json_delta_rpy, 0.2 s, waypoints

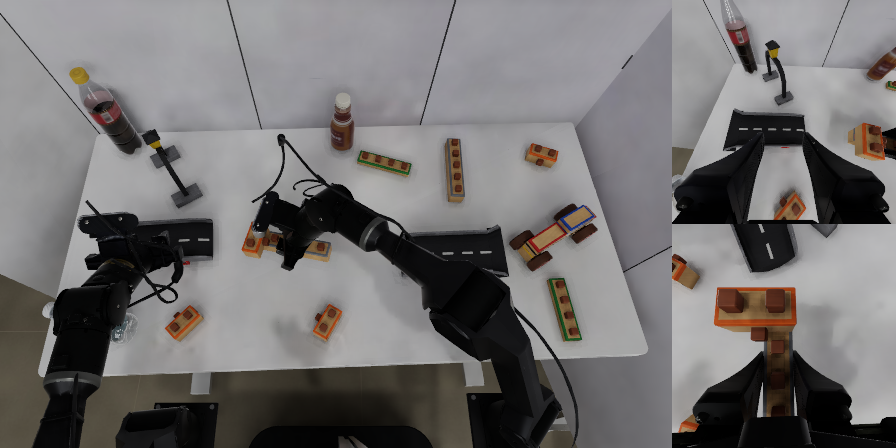R 334 109 69, 9 43 -90, 96 -27 -3, 31. L 299 332 183, 73 6 -68, 8 -100 0, 47. Camera 2 13 852, 43 -1 -90, -2 -100 0

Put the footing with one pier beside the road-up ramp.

{"right": {"position": {"x": -2.7, "y": -27.9, "z": 25.3}, "rotation": {"roll": -2.3, "pitch": 1.1, "yaw": -12.1}, "grip": 0.19}, "left": {"position": {"x": -0.1, "y": -0.2, "z": 0.0}, "rotation": {"roll": 0.1, "pitch": -0.1, "yaw": -0.1}, "grip": 0.48}}
